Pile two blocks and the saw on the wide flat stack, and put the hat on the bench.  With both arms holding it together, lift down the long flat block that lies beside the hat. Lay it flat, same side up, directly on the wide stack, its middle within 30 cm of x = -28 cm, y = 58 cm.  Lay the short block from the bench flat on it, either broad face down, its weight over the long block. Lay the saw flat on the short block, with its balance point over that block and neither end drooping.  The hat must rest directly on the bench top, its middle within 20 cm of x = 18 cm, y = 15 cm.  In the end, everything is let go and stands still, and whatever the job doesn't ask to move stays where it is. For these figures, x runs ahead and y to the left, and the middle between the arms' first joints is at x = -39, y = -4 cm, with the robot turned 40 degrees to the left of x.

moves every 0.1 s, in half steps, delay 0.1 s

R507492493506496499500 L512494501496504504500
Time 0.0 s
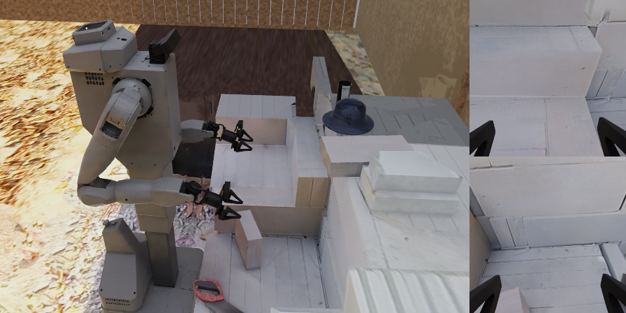C534 R506792575593537492491501400089e349781596 L521787694594534489489498401089e363782705

R512484485512494499500 L522486502491508507500
R523472471518492500500 L543468506485514510500
R531464469524488499500 L557458510481516514500
R542450461530484499500 L573446508476522519500
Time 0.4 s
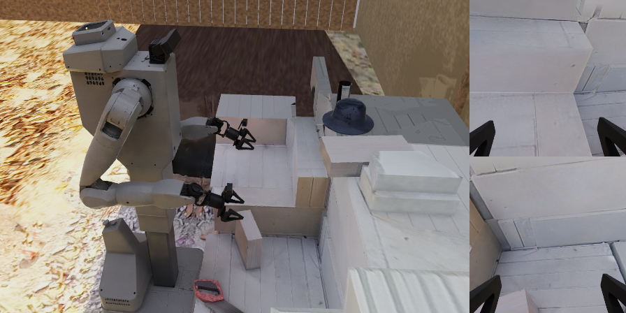C534 R509789571593538501496512401089e354783592 L525786693589540478482487403089e371785708

R546448455536480498500 L583440507472528521500e649526561
R553444452538480498500e585522431 L589438509468530525500e662502630
R557444454540482500500e591516428 L596434514467534530500e674458723
R562442461540482502500 L604428513463538534500e688420762
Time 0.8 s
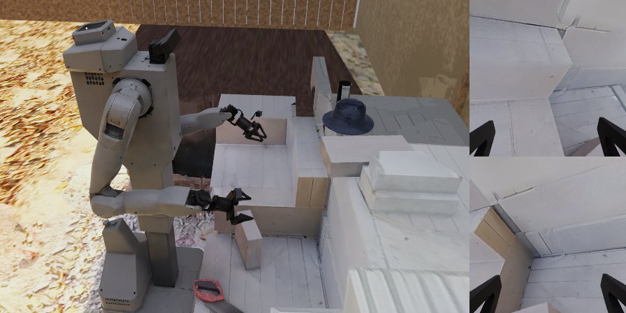C534 R518779563591535524509539408089e368787582 L537777693579544457470467411089e392788718

R567438465542484502500 L612426512456544543500e710384778
R576436474544488501500 L627412499443548548500e733362765
R581434481549490503500e584486403 L646394495435546553500e755342749
R583436485545492505500e572474384 L657376480423540556500e759342708
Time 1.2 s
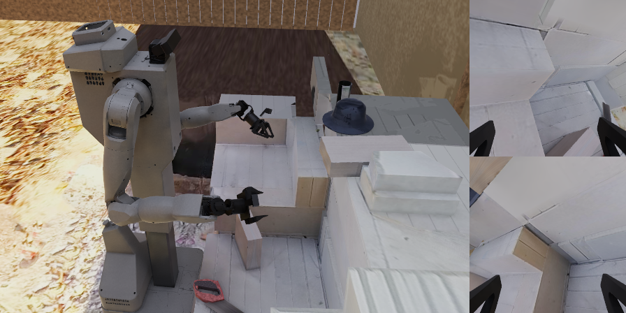C534 R532766558586523546518569430089e389788570 L546772689566543438461449423089e409783739

R587436483547494509500e578470397 L665366465416534561500e758354656
R600434492552496513500e600476435 L663360443408520560500e735384594
R611424504556498512500e620482475 L660356419402506561500e713412538
R617418518558502512500e629486507 L651358388399492557500e680442491
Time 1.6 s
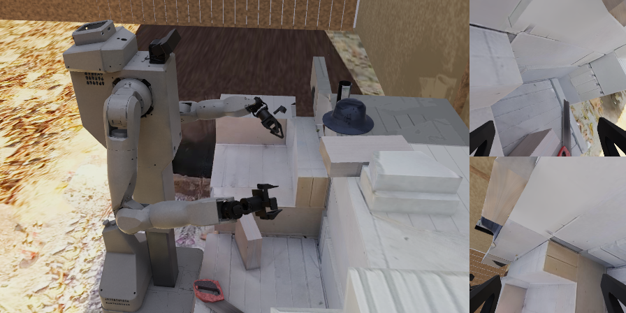C534 R544758557583516553515585450089e401785558 L556765682553536423463429441089e426776749

R617420526558504512500e627484521 L636366359399480555500e649474442
R616428536554504512500e617482524 L617378331403472550500e615508387
R613436542548504513500e607476521 L595398313408466546500e581538335
R601450540535504510500 L573426313429472536500e559544313
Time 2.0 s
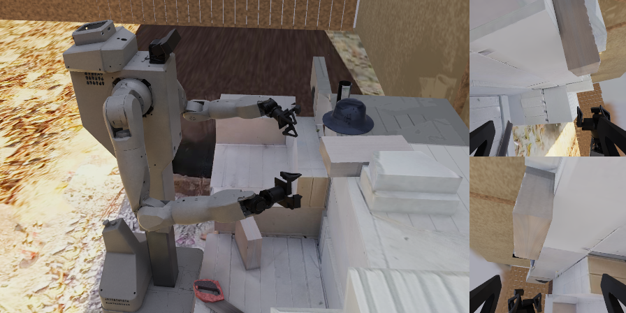C534 R568744562584504554504599486089e424781560 L575748665559510420486404478089e443774741

R586462535525504507500 L560448325445476528500e544540310
R568480535515504505500e555480510 L560464347460482522500e547524330
R558494538506502501500e540482498 L564476365474486517500e551508350
R539502524 L553478392483494510500e548498384
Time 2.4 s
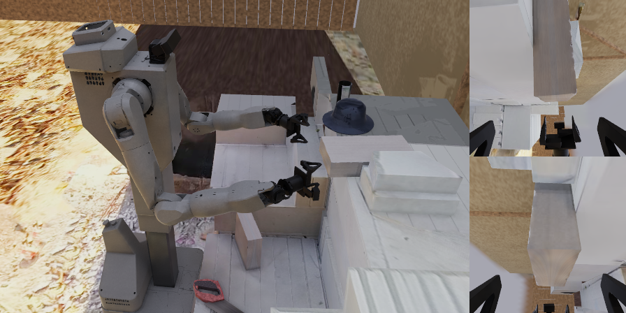C534 R581739570585501553501600497089e437777563 L582744647565501424497400497089e449778722

R528500503 L540480421490498503500e538492422
R514496501 L518488464
R504498504 L506496495
R500502504 L503504506
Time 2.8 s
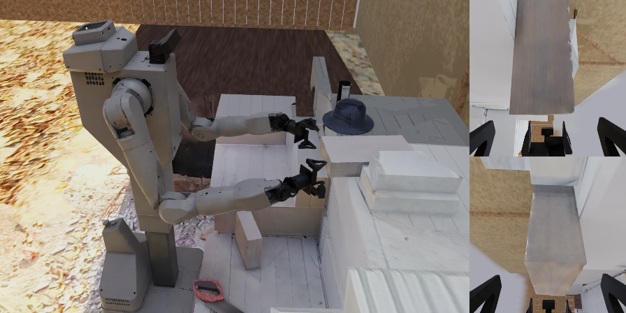C534 R586739571585501553501600497089e440775563 L588740633566497425499400503089e456778708

R501506506 L502504502
R500506504 L500506500
R498504504 L500504498
R498504504
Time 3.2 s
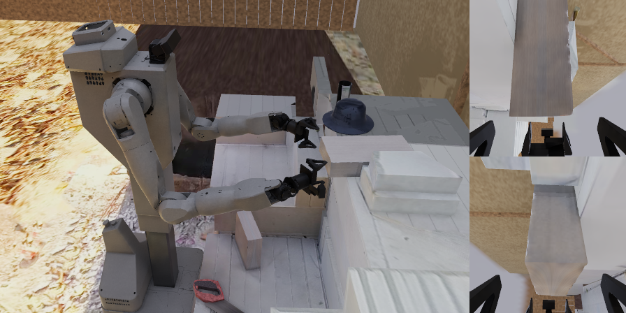C534 R586739571585501553501600497089e440775563 L589740634566497425499400503089e456778708

hold
hold
hold
hold
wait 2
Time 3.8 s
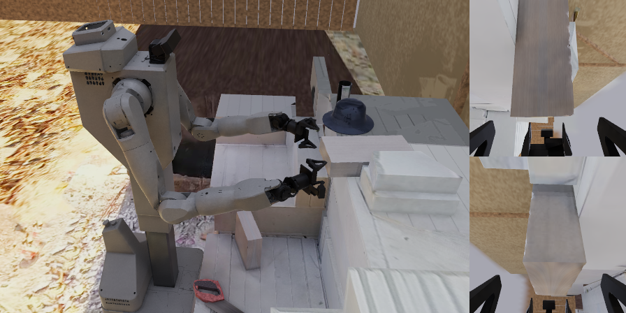C534 R586739571585501553501600498089e440776563 L589740634566497425499400503089e456777708

hold
R509502507 L507502493
R518504514 L514504484
R529504523 L524506475
R537498526e524486499 L526496463
R541492524e528482495 L528490459
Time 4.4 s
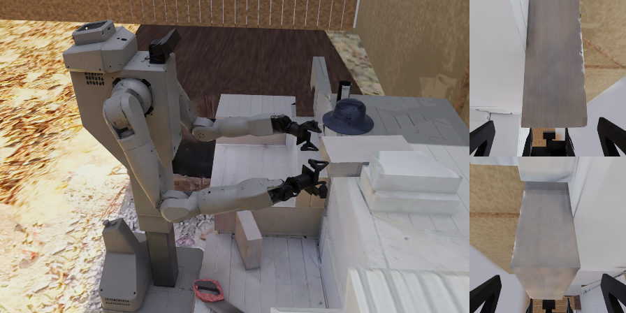C534 R590742575585501553500600498089e442775565 L592743632567499426500400502089e458777707

R540490520 L528490463
R541490510 L530492465
R542488514 L530492465
R541490526 L528492463
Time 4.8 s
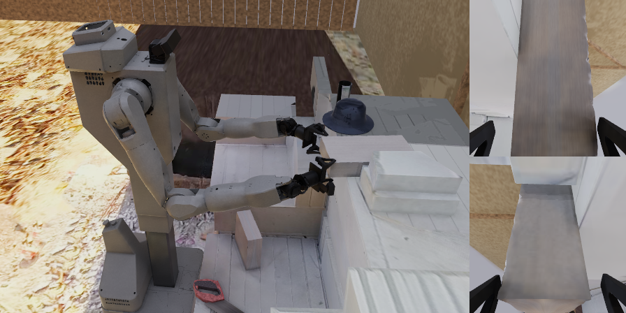C534 R598742579585501552500600497089e449771565 L599743624567499426500400502089e464773701

R541492528e532480503 L528490461
R534492519e526482497 L525492467
R529490509 L521494474
R517488494 L510492485e510492479
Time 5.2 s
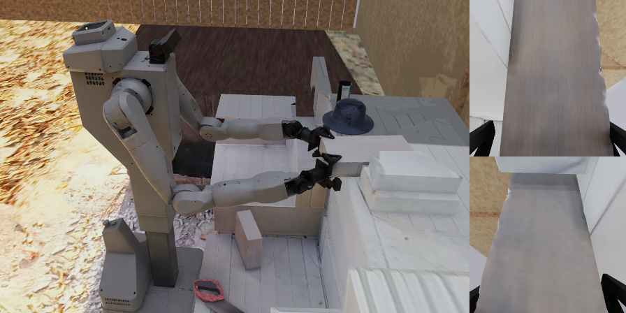C534 R605742585585501553500600498089e454769567 L603742619567498426500400502089e468770696

R508490495 L503496492e503498486
R502492498502502500460 L499494494500502498460
R502494498502502500460 L500496498500502498460
R500498500500500500460 L500500500502500500460
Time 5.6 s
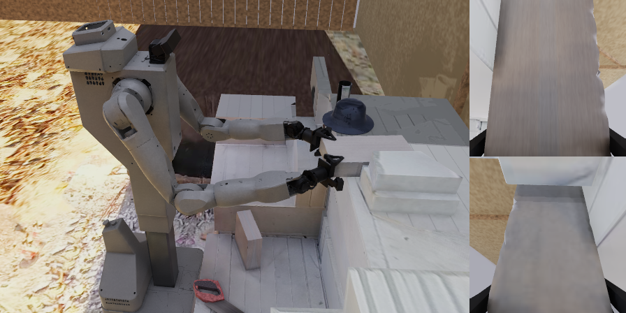C534 R606741584585500552501600498074e455768567 L604741617567497425499400503073e469769694

R502498498500500500460 L498502498502500502460
R500498498500500500460 L500502500502500502460
R500498500500500500460 L502504500502500502460
L500506500
